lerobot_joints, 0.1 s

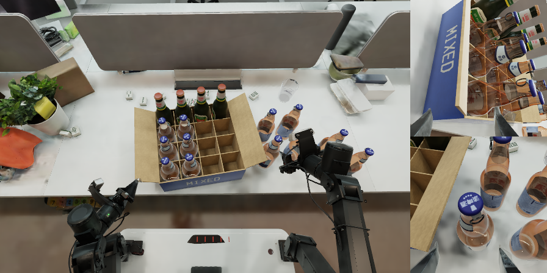R joints -10 59 55 -40 -25 -21, 304 -284 227, 71 30 -64, 37 -93 -1, 54. L joints 14 7 22 -38 35 -47, 195 249 183, 85 -38 -36, 10 -56 82, 52. Camera -8 2 896, 48 0 -87, 0 -100 0
{"right_j1.pos": -10.1, "right_j2.pos": 58.6, "right_j3.pos": 55.1, "right_j4.pos": -40.4, "right_j5.pos": -24.8, "right_j6.pos": -20.9, "right_grip.pos": 61, "left_j1.pos": 14.4, "left_j2.pos": 7.2, "left_j3.pos": 21.7, "left_j4.pos": -37.6, "left_j5.pos": 34.8, "left_j6.pos": -47.2, "left_grip.pos": 59}

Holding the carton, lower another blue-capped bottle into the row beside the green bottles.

{"right_j1.pos": -10.1, "right_j2.pos": 58.6, "right_j3.pos": 55.1, "right_j4.pos": -40.4, "right_j5.pos": -24.8, "right_j6.pos": -20.9, "right_grip.pos": 62, "left_j1.pos": 11.7, "left_j2.pos": 6.3, "left_j3.pos": 19.9, "left_j4.pos": -36.7, "left_j5.pos": 32.8, "left_j6.pos": -48.2, "left_grip.pos": 60}
